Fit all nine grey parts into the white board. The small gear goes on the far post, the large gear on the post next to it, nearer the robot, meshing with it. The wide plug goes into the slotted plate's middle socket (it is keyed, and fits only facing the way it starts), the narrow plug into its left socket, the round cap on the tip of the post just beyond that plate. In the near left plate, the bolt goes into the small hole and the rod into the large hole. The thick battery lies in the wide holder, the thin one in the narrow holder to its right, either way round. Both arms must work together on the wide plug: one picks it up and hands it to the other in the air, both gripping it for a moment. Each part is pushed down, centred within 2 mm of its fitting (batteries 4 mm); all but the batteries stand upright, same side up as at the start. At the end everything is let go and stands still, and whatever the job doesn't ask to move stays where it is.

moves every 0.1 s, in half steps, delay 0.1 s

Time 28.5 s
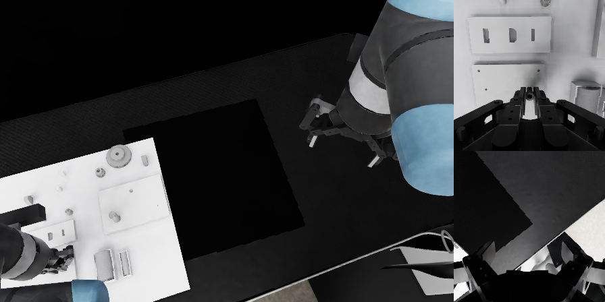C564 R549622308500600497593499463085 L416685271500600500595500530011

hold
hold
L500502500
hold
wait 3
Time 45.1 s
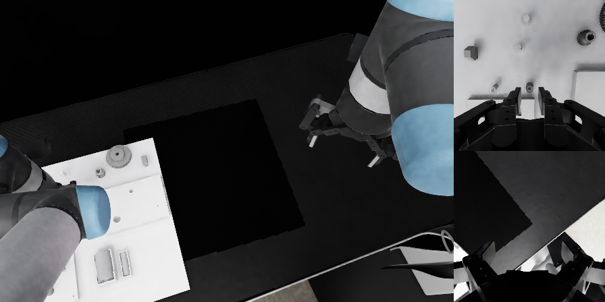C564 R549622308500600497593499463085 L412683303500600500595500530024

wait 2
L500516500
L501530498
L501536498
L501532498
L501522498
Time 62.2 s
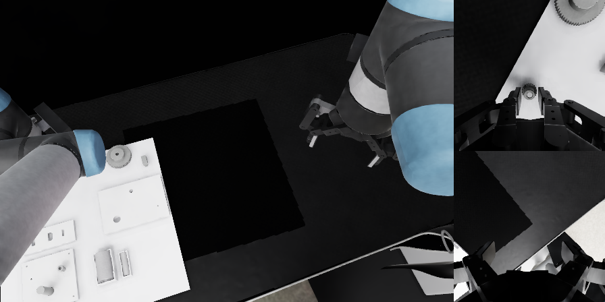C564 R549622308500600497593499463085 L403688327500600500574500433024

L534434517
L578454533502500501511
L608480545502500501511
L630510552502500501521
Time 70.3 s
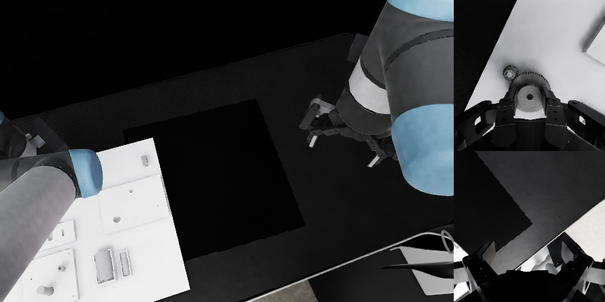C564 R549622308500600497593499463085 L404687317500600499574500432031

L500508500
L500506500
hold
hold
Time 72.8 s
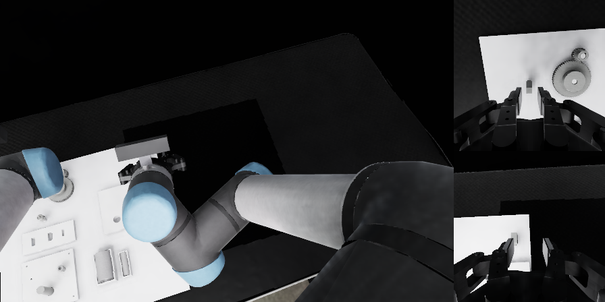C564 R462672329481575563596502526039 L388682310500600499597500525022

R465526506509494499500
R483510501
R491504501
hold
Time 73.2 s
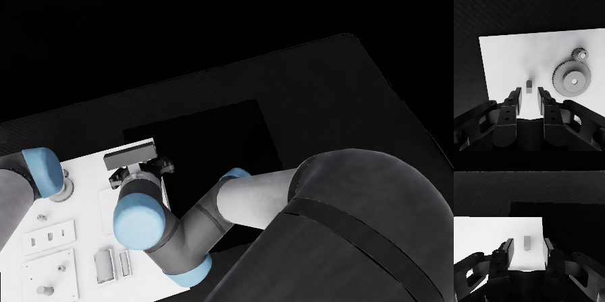C564 R455678330479571567595500530039 L388682310500600499597500525022

hold
L497510501
L497524501
L498532499
L501532498
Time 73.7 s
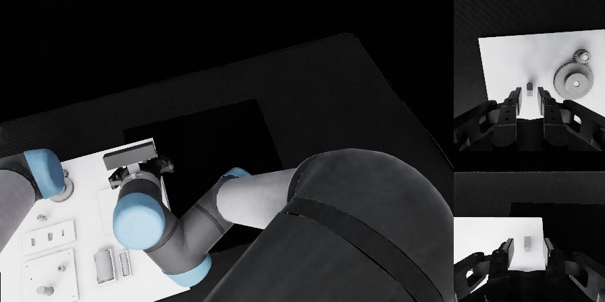C564 R454677330479571567595500531039 L387684310500600500597500525022

L501522498
L501514498
L501506496
L501506496
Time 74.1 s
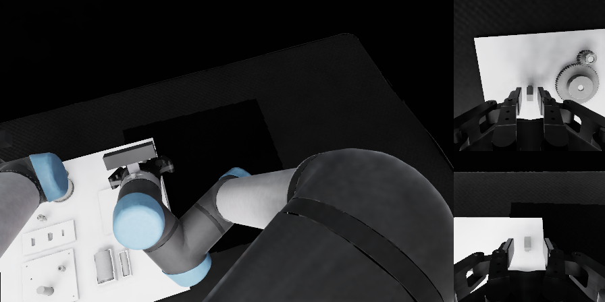C564 R454677330479571567595500531039 L387687310500600500597500525022

L501506496
hold
hold
hold
L500502500500498500478
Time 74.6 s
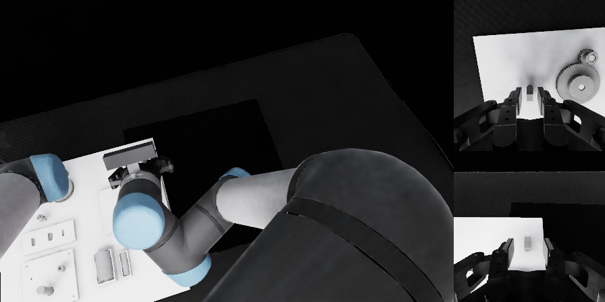C564 R454677330479571567595500531039 L387688310500600500597500525022

L500500500500498500478
L500500500500498500478
L500500500500500500491
L500500500500500500491
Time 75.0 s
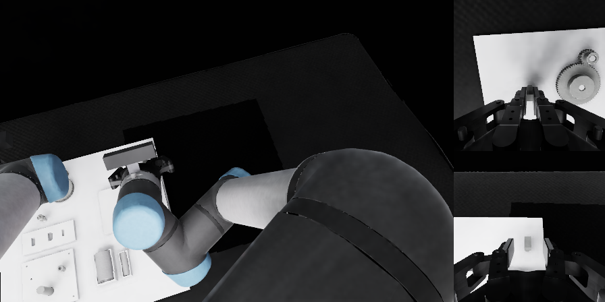C564 R454677330479571567595500531039 L387688310500600500597500525008

L500500500500500500491
L500482500
L500464500
L509438478
L516424457500498500491
L531446415502494501491
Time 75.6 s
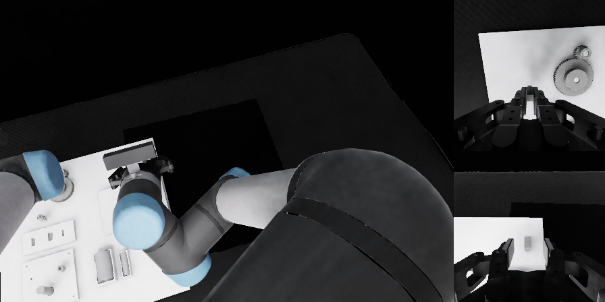C564 R454677330479571567595500531039 L387683309500600499597500525008

L540480389502492501491
L540522395502492501491
L529538423
L515540467
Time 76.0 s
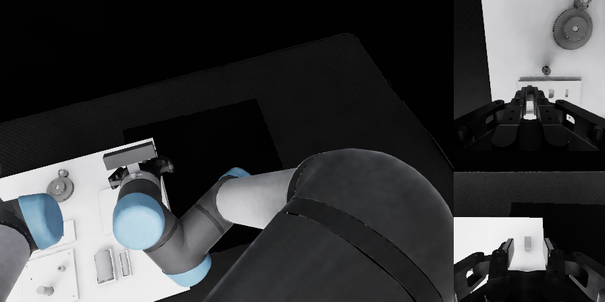C564 R454677330479571567595500531039 L394678290500600499596500529008

L508528488
L503512505
L503504503
hold
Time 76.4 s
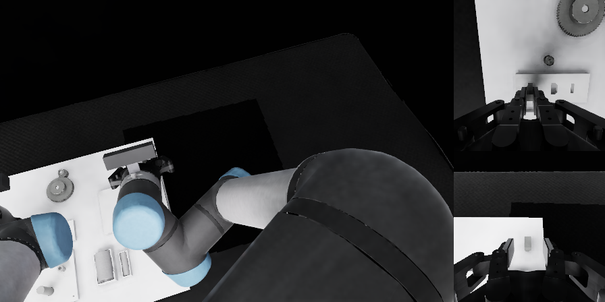C564 R454677330479571567595500531039 L395685286500600500595500530008

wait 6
L499500502
L497502501
L498504499
L500504500
L501506498
L501506498
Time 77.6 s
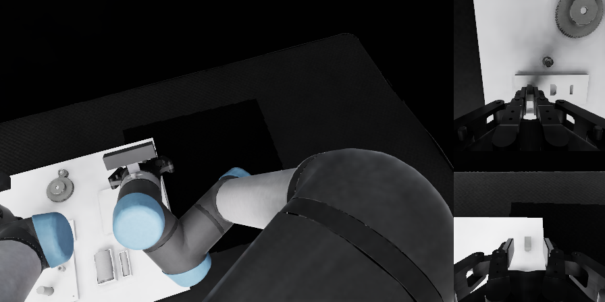C564 R454677330479571567595500531039 L395685286500600500595500530008

L499506497
L499506497
L499506497
L501506498
L501504498
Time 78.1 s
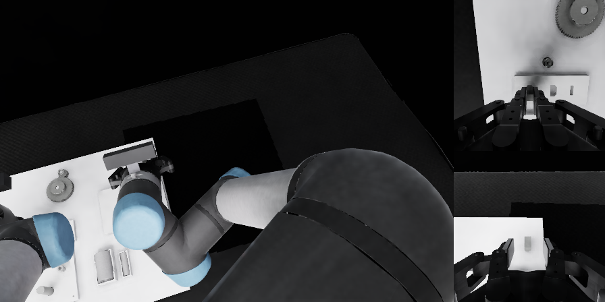C564 R454677330479571567595500531039 L395686286500600500595500530008

L501504498
L499502497
hold
hold
hold
hold
L499498497
L499500497
hold
L500502500
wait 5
L500504500
L500506500
L500508500
L500508500
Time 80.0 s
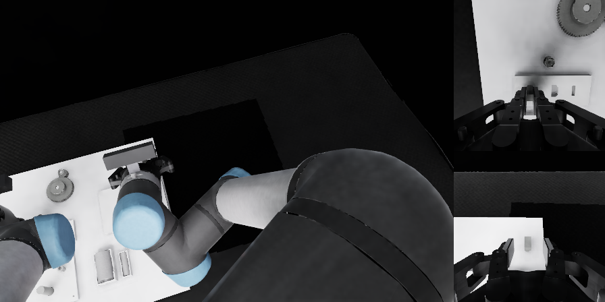C564 R454677330479571567595500531039 L395687286500600500595500530008

L500508500
L500506500
hold
hold
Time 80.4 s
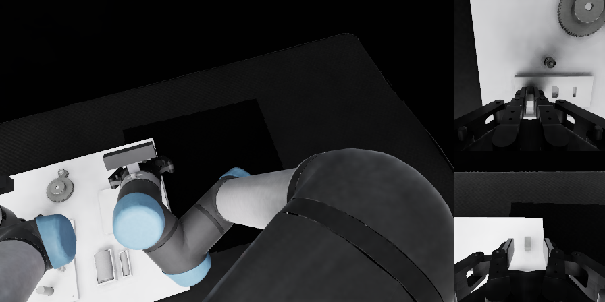C564 R454677330479571567595500531039 L395688286500600500595500530008

hold
hold
R499514504500498500487 L500500500500498500514
R495526509500498500487 L500500500500498500510
R495538509500498500487 L500500500500500500510
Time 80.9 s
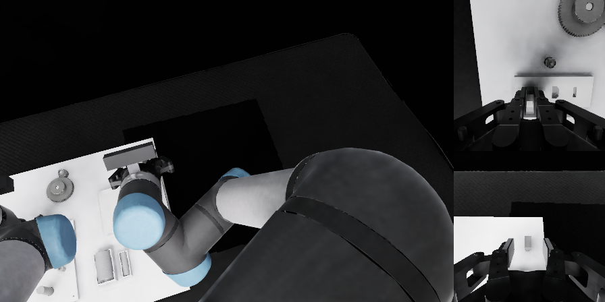C564 R454679331478571567595499531032 L395688286500600500595500530012

R498540506
R501538503 L500488500
R501530503 L500476500
R501518503 L501448503500494500500
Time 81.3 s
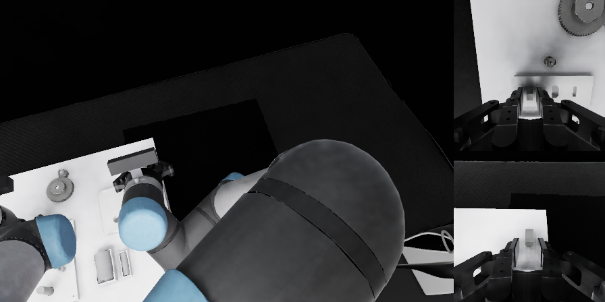C564 R454686331478571567595499532025 L395687286500600499595500530019

R501508504 L503428505500490500500
R501502504 L506418508502468501500
R501500504 L510422509502450501500
L515448513502422501500
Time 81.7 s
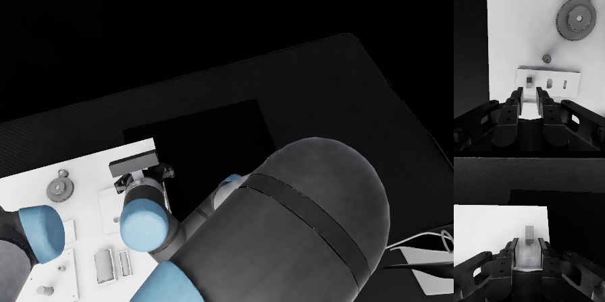C564 R454688331478571567595499532025 L396676286500600499591500542019

R501498503 L518468516502408501500
R501498503 L520488517502396501500
L520490517502394501500
L520492517502394501506
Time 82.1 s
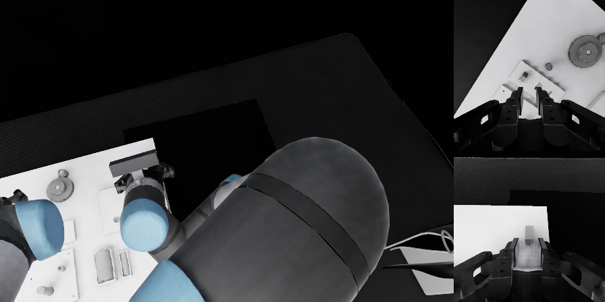C564 R454688331478571567595499532025 L399671287500600499559501581019

L522492517502396501506
L519492514502412501507
L515494513500426500500
L510494509500452500500
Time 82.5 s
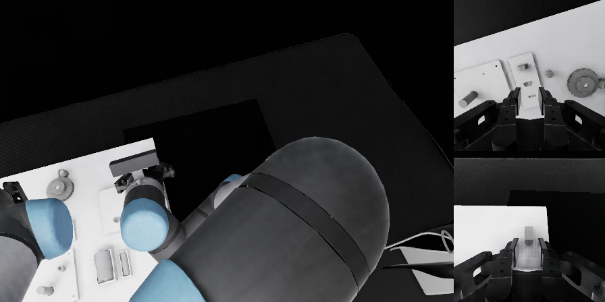C564 R454688331478571567595499532025 L402671289500600499497501600024

L508494509502468501500
L506494506502488501500
L505494506
L503496503
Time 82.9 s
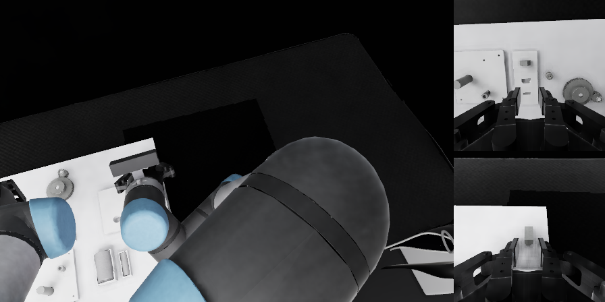C564 R454688331478571567595499532025 L403671290500600499473501596025

L501496504
L501496504
L501496503
hold
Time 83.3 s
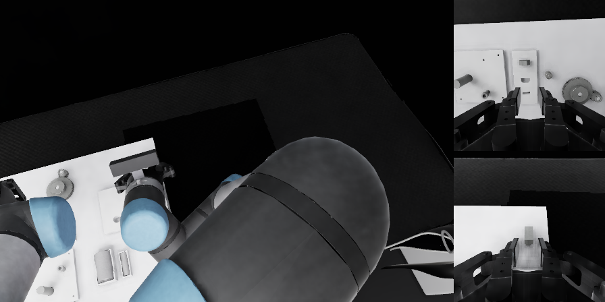C564 R454688331478571567595499532025 L403671291500600499473501596025

hold
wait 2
R500500500500500500475
R500500500500500500475
R500500500500500500475
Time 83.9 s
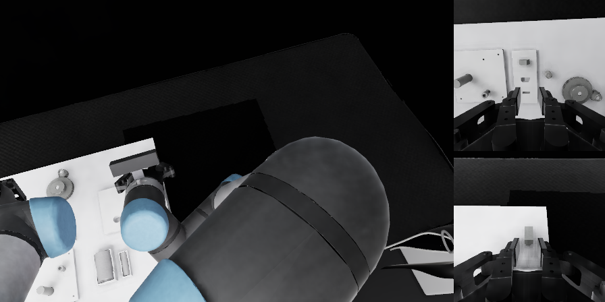C564 R454688331478571567595499532018 L403671291500600500473500596025

R500500500500500500489
R500500500500500500489
R500500500500500500489
R500482500
R500464500
R490444491500494500490
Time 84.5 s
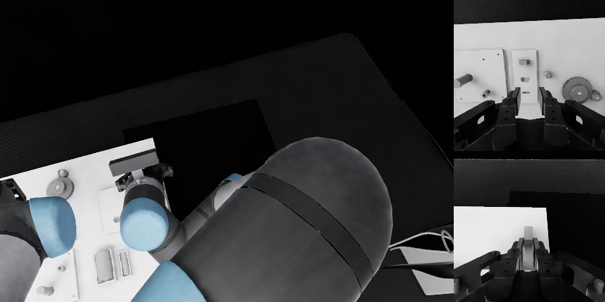C564 R454686331478571567595500532011 L403671291500600500473500596025

R481438481500486500490
R453454456500456500490
R430478436500430500490
R403498410500398500490
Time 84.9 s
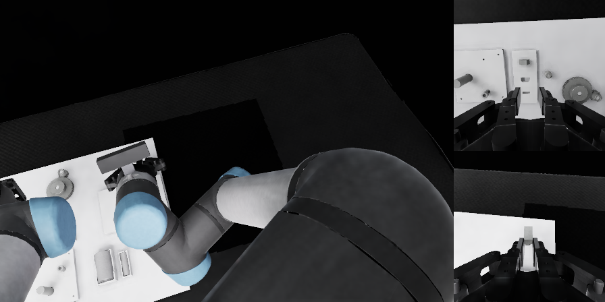C564 R448677327467571563588500547011 L403670291500600500473500596025

R389500400500384500490
R383500392500374500490
R383500392500374500490
R399502403500388500490
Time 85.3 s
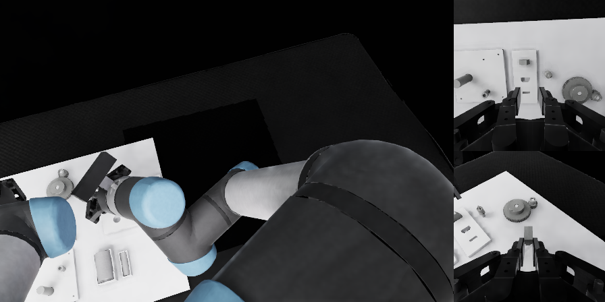C564 R428676309433571524534500594011 L403670291500600500473500596025

R411504415500402500490
R441504441501434498490
R458504459500456500490
R483504480500482500490
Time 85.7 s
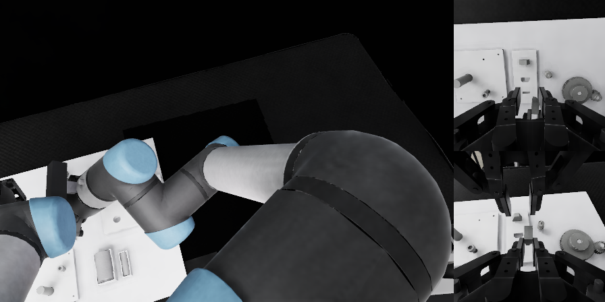C564 R414676295431571485479500598011 L403670291500600500473500596025

R491506489500492500490
R499506496
R497504495
R497504495
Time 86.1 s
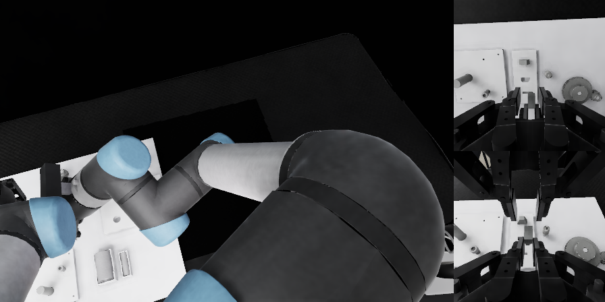C564 R412676294432571482474499596011 L403670291500600500473500596025

R499504496
R499504497
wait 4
L503512503
L507524504
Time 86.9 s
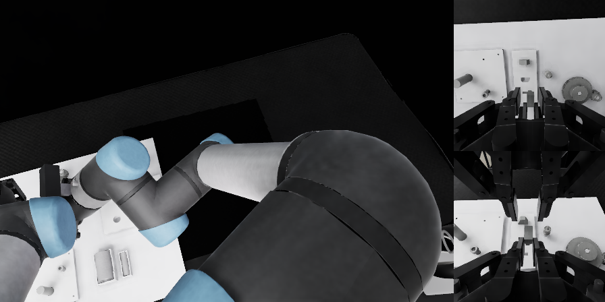C564 R412676294432571482473499596011 L404671291500600500473500596025

L511534504
L510534501500500500500
L508526501
L504516499
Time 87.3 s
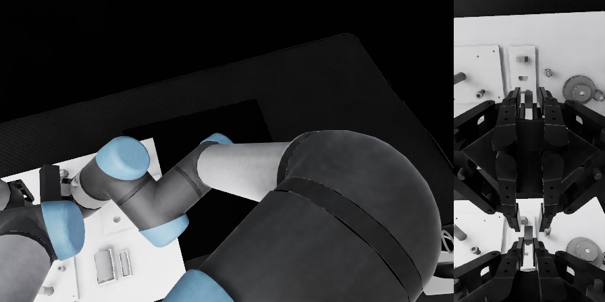C564 R412677294432571481473500596011 L405675292500600500473500596025

L501510496
L499508496
L499508496
L501506496
L499506496
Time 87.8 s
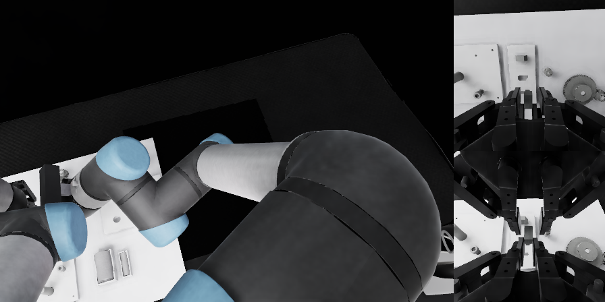C564 R412677294432571481473500596011 L405676292500600501473499596025

L499504497
L501504498
hold
hold
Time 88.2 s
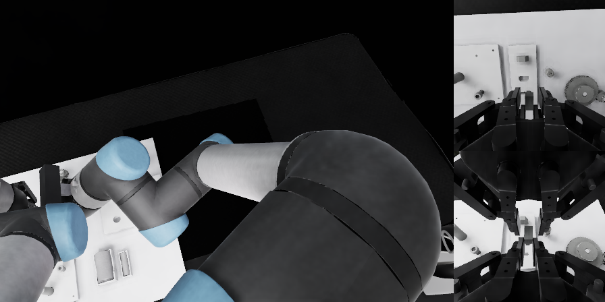C564 R412677294432571481473500596011 L406677292500600500473500596025

hold
hold
L500500500500500500475
L500500500500500500475
L500500500500500500475
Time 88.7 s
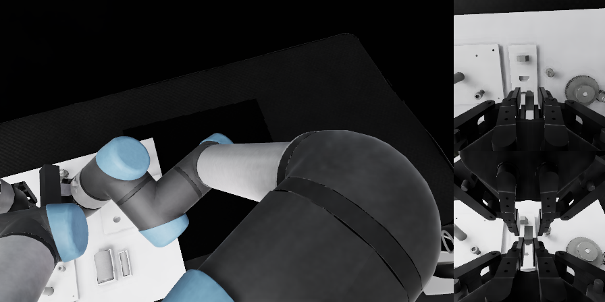C564 R412677294432571481473500596011 L406677292500600500473500596019

L500500500500500500488
L500500500500500500489
L500500500501500498489
L500500500500500500489
hold
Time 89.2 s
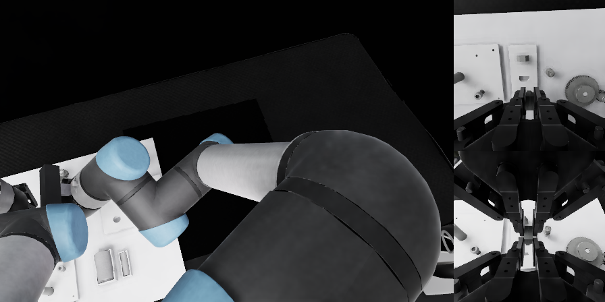C564 R412677294432571481473500596011 L406677292500600500473500596011

hold
hold
hold
R500498500500500500514
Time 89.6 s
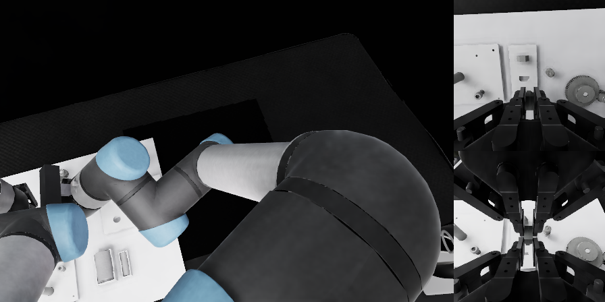C564 R412677294432571481473500596011 L406677292500600500473500596011

R500498500500500500513
R500500500500500500513
R500498500500500500505
R514486502
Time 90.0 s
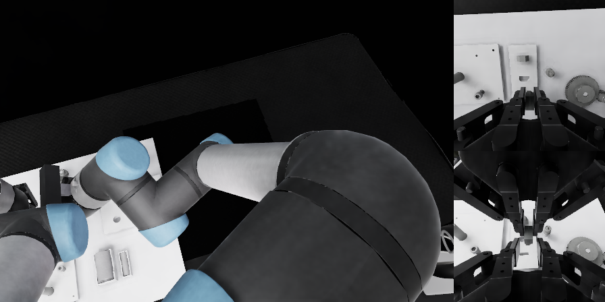C564 R412677294432571481473500596024 L406677292500600500473500596011

R529474507
R568454511 L500500500503504499490
R598442516 L500500500503510499490
R624444514 L498502499500532500490
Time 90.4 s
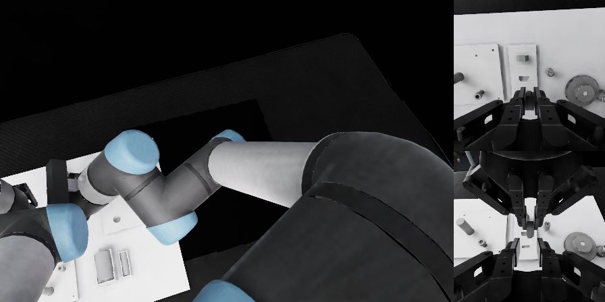C564 R416673294432571481473500596024 L406677292500600500474500596011

R629456511 L496504499499552502490
R603472507 L494510498500578500490
R573480507 L494514498500592500490
R534490505 L495520496500604500490
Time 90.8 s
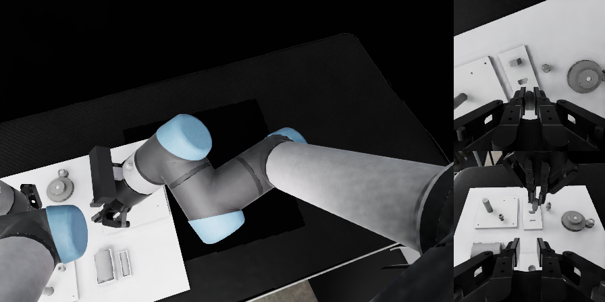C564 R439664296432571481473500596024 L405678291501600501511499599011

R516496501 L494522498499606502490
L495524496500606500490
L495524496497604501490
L495522496500588500490
